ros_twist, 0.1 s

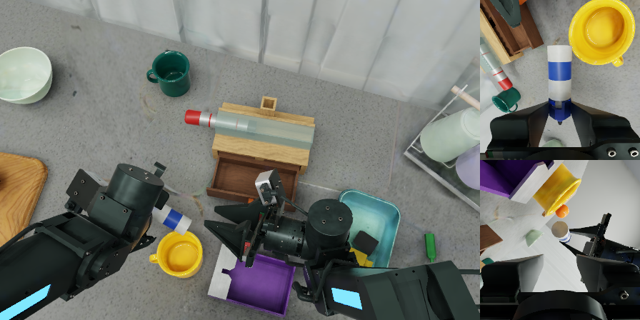R 366 77 132, 4 99 -11, -72 11 69, 47. L 362 197 129, 48 12 -87, -84 34 -42, 30. Camera 210 0 780, 38 9 -92, 24 -97 0

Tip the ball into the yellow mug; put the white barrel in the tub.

right_twist: {linear: {x: -0.007, y: 0.018, z: 0.000}, angular: {x: 0.01, y: -0.07, z: 0.05}}
right_gripper: {position: 0.048}
left_twist: {linear: {x: -0.005, y: 0.007, z: 0.001}, angular: {x: 0.04, y: -0.02, z: -0.03}}
left_gripper: {position: 0.000}
